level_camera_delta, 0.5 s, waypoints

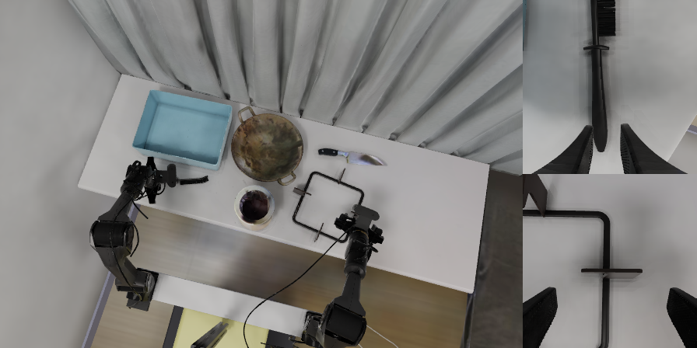R 326 1384 215, 22 83 51, 92 -1 -39, 91. L -378 1438 366, -2 99 13, 7 13 -99, 21. Camera 1484, 0 96 27, 100 0 0

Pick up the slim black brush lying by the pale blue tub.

R500500500500500500499 L487536512501499500499
